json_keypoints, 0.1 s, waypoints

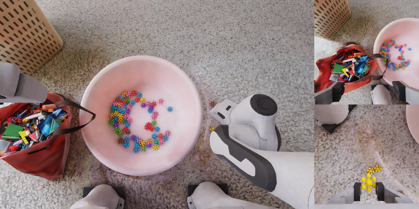R 290 -309 132, -9 -4 -100, 72 69 -9, 23. L 330 341 442, -1 2 -100, -1 -100 -2, 77. Camera 190 -10 871, 27 -1 -96, -2 -100 0
{"right": {"points": [300.7, -303.8, 250.9, 274.3, -323.5, 133.5, 305.5, -293.8, 129.5]}, "left": {"points": [330.1, 338.4, 561.6, 328.8, 292.2, 440.6, 330.2, 389.5, 442.7]}}

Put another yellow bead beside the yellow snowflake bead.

{"right": {"points": [281.8, -312.0, 170.9, 256.4, -322.0, 52.4, 283.5, -294.5, 50.6]}, "left": {"points": [330.0, 338.5, 561.7, 328.5, 292.3, 440.7, 330.1, 389.7, 442.7]}}
